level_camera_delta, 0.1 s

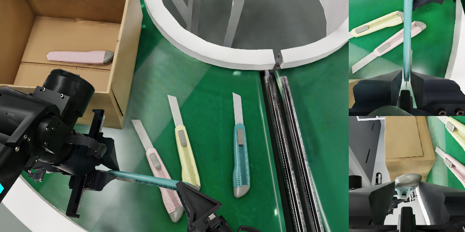R 14 584 93, -58 6 81, -1 100 -9, 35. L -109 572 120, 33 94 -7, -16 -2 -99, 11. Camera 698, 0 93 37, 100 0 0

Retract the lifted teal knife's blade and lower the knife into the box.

R494499497500496499486 L522498496500501496499
